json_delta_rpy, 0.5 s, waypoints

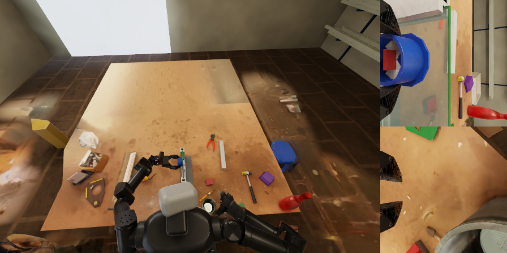R 234 -339 82, 39 -21 -90, 64 77 10, 30. L 518 5 106, 3 -94 -34, -100 -2 -2, 70. Camera -49 -51 1307, 63 -3 -78, -6 -100 -1

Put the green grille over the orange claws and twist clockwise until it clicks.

{"right": {"position": {"x": -108.3, "y": -89.6, "z": -14.4}, "rotation": {"roll": -7.5, "pitch": 0.0, "yaw": -30.3}, "grip": 0.33}, "left": {"position": {"x": 0.0, "y": 0.2, "z": -0.1}, "rotation": {"roll": -0.1, "pitch": 0.0, "yaw": 0.0}, "grip": 0.62}}
